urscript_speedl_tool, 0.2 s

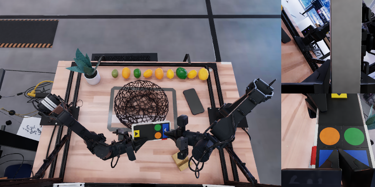R 115 768 152, -82 50 28, -5 -54 84, 0. L 18 787 130, 94 -1 33, 17 -84 -52, 13. Camera 1038, 0 91 41, 100 0 0

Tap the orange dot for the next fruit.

speedl(in_tool([0.027, -0.011, 0.016, 0.00, 0.01, 0.00]), a=5) # right
rq_move(255) # right
speedl(in_tool([0.000, -0.002, 0.000, 0.00, 0.00, 0.00]), a=5) # left
rq_move(255) # left
